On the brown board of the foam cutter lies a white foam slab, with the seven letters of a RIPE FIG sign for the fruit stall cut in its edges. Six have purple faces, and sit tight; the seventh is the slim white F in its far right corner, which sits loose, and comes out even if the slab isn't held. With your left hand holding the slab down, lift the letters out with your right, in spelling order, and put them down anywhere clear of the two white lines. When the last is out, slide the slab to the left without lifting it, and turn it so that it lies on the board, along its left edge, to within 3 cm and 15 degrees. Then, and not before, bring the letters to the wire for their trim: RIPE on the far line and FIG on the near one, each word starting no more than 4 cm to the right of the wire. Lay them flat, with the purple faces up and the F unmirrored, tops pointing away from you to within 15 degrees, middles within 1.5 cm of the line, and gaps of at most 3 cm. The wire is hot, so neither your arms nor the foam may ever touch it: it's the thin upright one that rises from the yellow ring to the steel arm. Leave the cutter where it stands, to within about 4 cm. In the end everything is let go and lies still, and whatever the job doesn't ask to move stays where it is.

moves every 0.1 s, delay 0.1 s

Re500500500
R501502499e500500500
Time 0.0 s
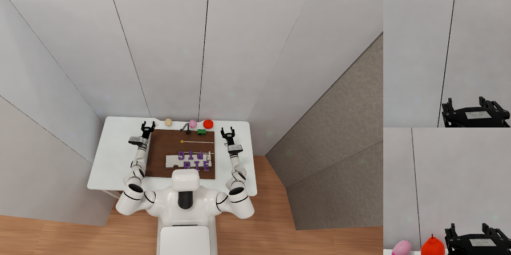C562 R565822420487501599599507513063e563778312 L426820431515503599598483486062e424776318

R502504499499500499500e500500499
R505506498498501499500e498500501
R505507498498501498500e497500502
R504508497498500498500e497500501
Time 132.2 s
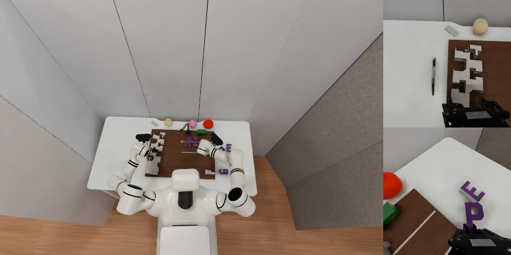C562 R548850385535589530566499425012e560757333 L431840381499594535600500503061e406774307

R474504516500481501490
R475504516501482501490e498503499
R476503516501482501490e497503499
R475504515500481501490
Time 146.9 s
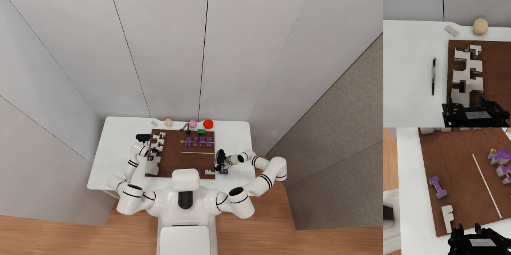C562 R543844354463592511525498597031e604735313 L431840381499594535600500503061e406774307

R504502488499495500500
R503501489499496500500
R503500490499495500500
R504500490499495499500
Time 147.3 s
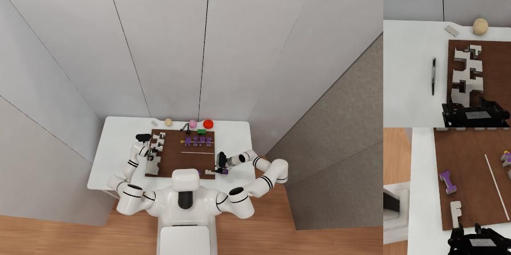C562 R543844349462592507515499599031e605736311 L431840381499594535600500503061e406774307

R505501491499495499500
R504500491499495499500
R504500492499496499500
R503500492500496500500
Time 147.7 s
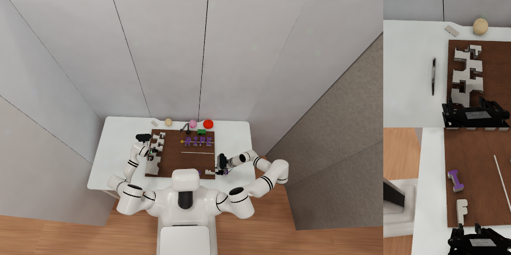C562 R544844346462593503507500600031e606736310 L431840381499594535600500503061e406774307

R502500495
R503501497
R502501499
R503501499
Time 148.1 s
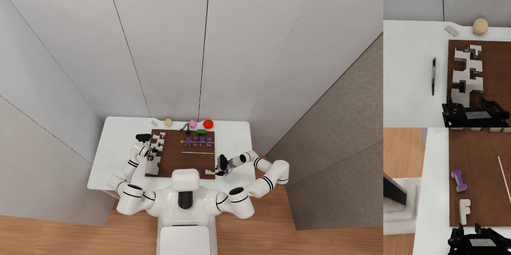C562 R544844345462592502504499600031e606736310 L431840381499594535600500503061e406774307

R503500499
R502500498
R502500499
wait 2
R497512500
R494524500
R488528499
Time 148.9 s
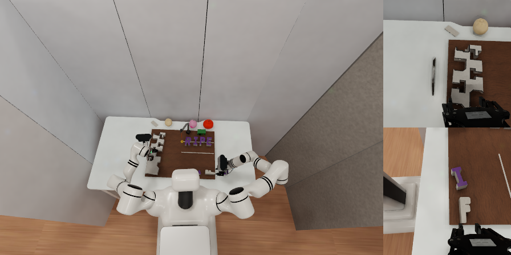C562 R545848345463593502505499600031e605738310 L431840381499594535600500503062e406774307

R486525500
R488518500
R491512500
R495506500500500500469
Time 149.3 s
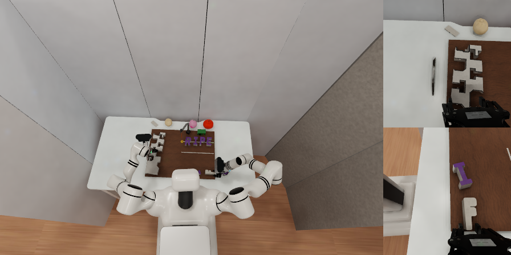C562 R541856345462593502505500600031e602745312 L431840381499594535600500503062e406774307

R497502500500500500469
R498500501500499500483
R497499501500499500492
R498499500500500500492
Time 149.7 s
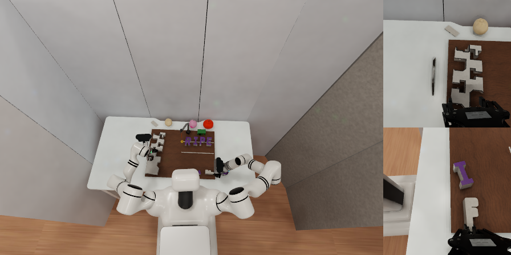C562 R541857345463593502505500600009e602746312 L431840381499594535600500503062e406774307

R498500499500500501492
R499495500
R500490501
R500484501
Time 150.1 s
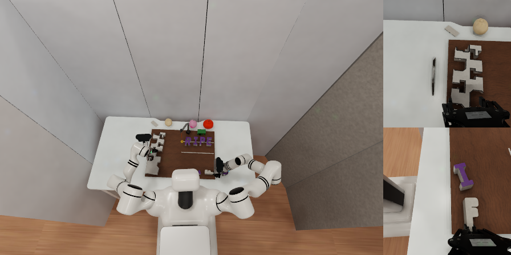C562 R540856344462592502505500600009e602745312 L431840381499594535600500503062e406774307

R501481501
R502480502
R503480501
R502487501
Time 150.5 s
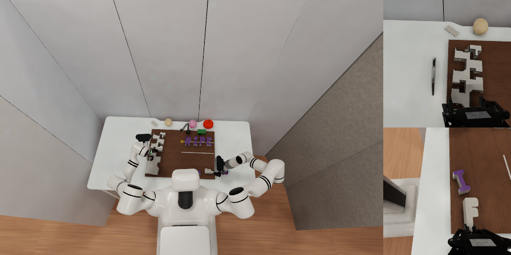C562 R540849344462592502505500600009e604740312 L431840381499594535600500503062e406774307

R502495501
hold
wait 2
R491499506500507500492
R483499513500515500492
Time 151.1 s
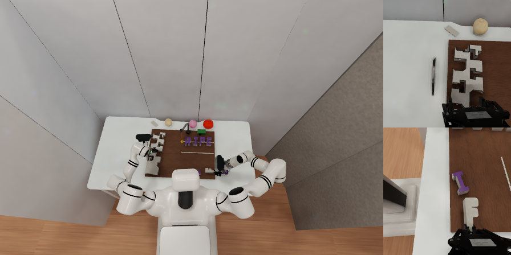C562 R540847345462593502508501600009e604738313 L431840381499594535600500503062e406774307

R476498517502516500492
R475499517502515500492
R474500516502514500492
R475502515501515500492
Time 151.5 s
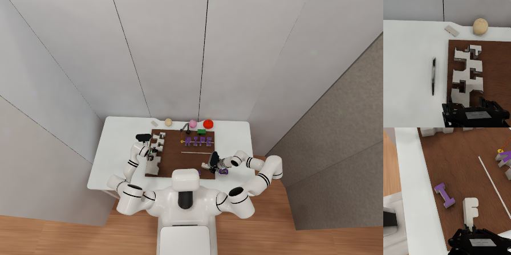C562 R532847351465593513535500594009e601739316 L431840381499594535600500503062e406774307

R475502514501515501492e487528503
R475504512500516501492e484531502
R476507509499516500492
R474505511500516500492
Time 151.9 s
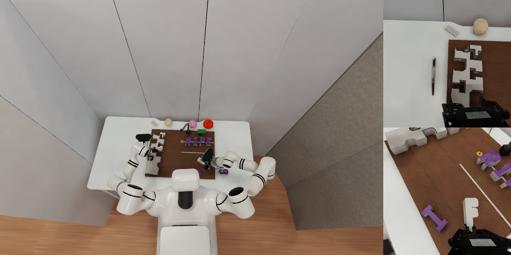C562 R524848358470593522559500581009e595749318 L431840381499594535600500503062e406774307

R473504512500516500492
R474504512500516500492
R474504513500516501492
R473504513500516501492
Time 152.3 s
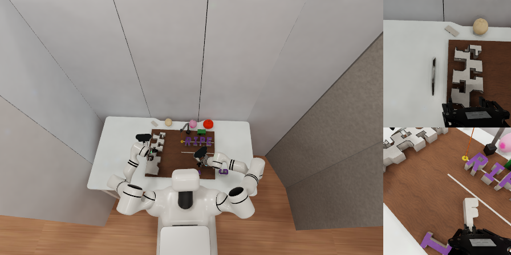C562 R515849364477593530578500562009e584759321 L431840381499594535600500503062e406774307

R474505513500517500492
R473504512500517500492
R473504512500517500492
R472504512500516500492
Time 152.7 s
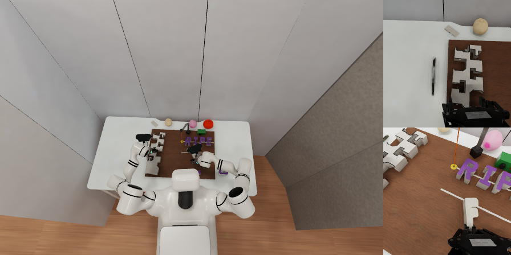C562 R506851370486593535593499538009e568766323 L431840381499594535600500503062e406774307

R472504511500516500492
R474504511500516501492
R482502505500508500492
R485502504499507500492e476491509
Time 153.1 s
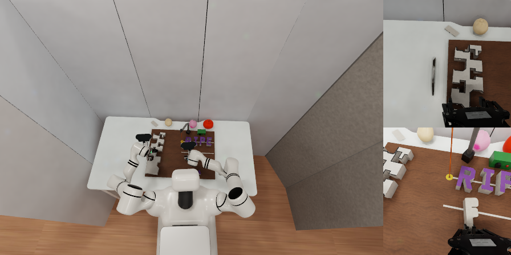C562 R497852376494592538599500515009e552768325 L431840381499594535600500503062e406774307

R486502507499510500492e473488510
R485501509501508500492
R487501504501506500492
R491504501500503500492e486491505
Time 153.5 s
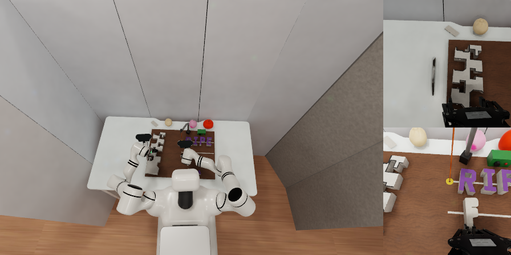C562 R493853378500593538600500501009e542765327 L431840381499594535600500503062e406774307

R493506501500502500492e490491506
R496505504
R497506502500501500492
R495507500500502500492
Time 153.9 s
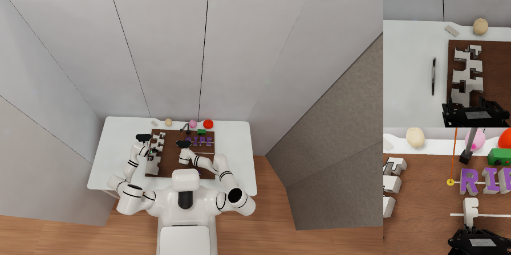C562 R492855379501592538600500498009e538763328 L431840381499594535600500503062e406774307

R495506500e490493503
R495503499500500500514e495493504
R498499502500500501511
R500499502500500501508
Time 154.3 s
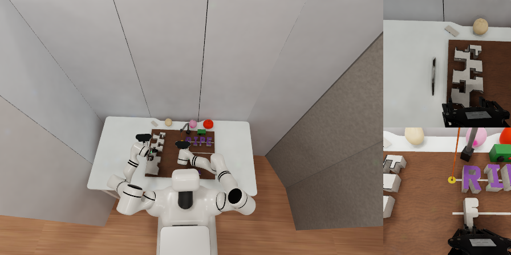C562 R490857379502593538600499496010e535761328 L431840381499594535600500503062e406774307

hold
hold
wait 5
R500487500500502500500
R500474500500503500500
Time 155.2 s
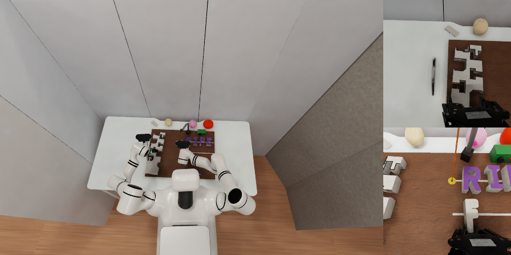C562 R490856379501593537600500495019e535761329 L431840381499594535600500503062e406774307

R502474499500509500500
R504480497499517500500
R503488489499518500500e485487504
R502493483499517500500e486489503
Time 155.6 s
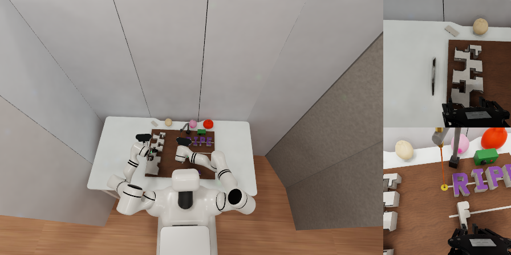C562 R491847378507593536597502477019e534757331 L431840381499594535600500503062e406774307

R504494481499517500529
R505497479499518500529
R504499476498518500518
R504499477498518500500
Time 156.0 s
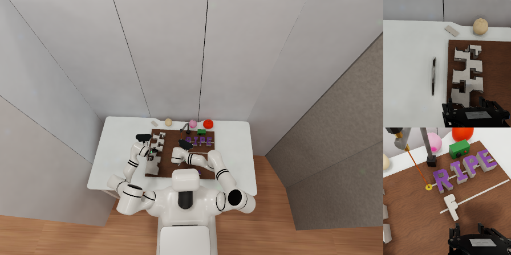C562 R493845370515594531587502450045e530755330 L431840381499594535600500503062e406774307

R505500476498518500500e492494500
R505500476498517500500e493493501
R505497479499517500500
R506497479499518500500
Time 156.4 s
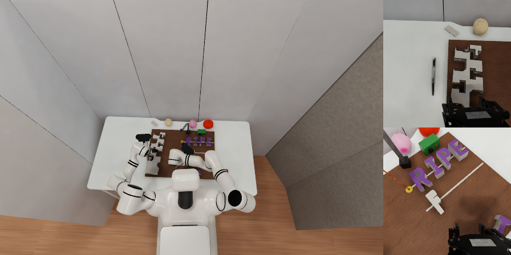C562 R496845361522595523569502428047e527754330 L431840381499594535600500503062e406774307

R504499476498518501500
R504499477499518501500
R505499478499516500500
R505500481498513500500
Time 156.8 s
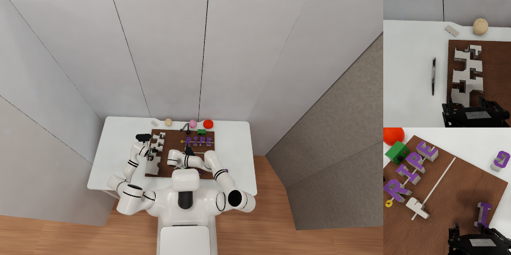C562 R498844352525596515546502411047e526754330 L431840381499594535600500503062e406774307

R504500486499510500500
R502500491499505500500e499492504
R501500492499504500500e499490505
R501497496500506500500
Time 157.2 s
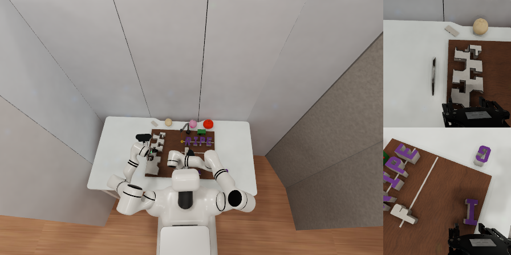C562 R499845346527596510534500406047e526753330 L431840381499594535600500503062e406774307

R502498495500506500500
R503499494500506500500
R503500493500506500500
R503500492499506500500e500491504
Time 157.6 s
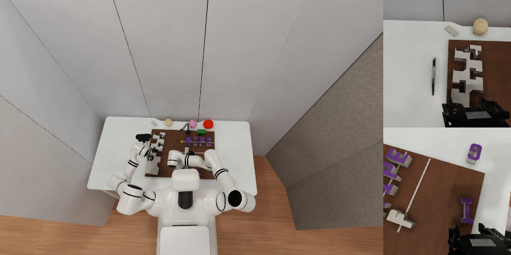C562 R500844344527596507526500403047e527752331 L431840381499594535600500503062e406774307

R502499495499504500500e499491505
R499497502
R500499502
hold
